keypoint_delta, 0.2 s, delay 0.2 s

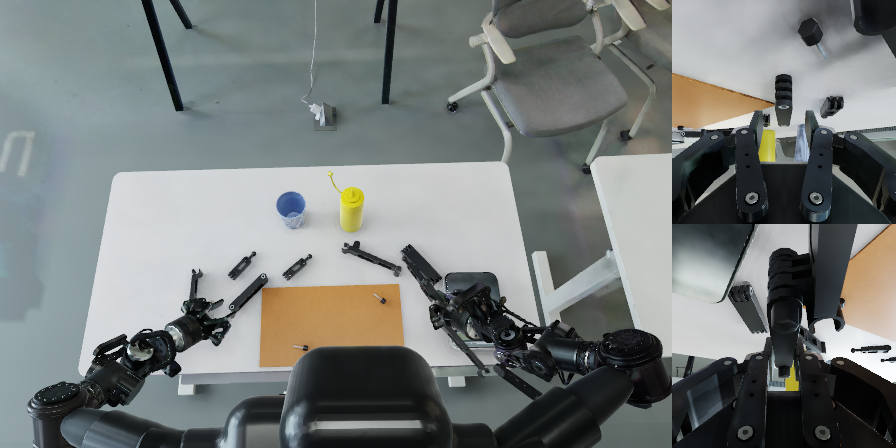R 238 1149 312, -36 74 56, -84 0 -54, 20. L -293 1218 301, 52 64 56, -73 0 68, 43. Camera 1272, -1 91 41, 100 1 0

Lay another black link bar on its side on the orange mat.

R568504506536500507552500537 L500500500497500503503500497
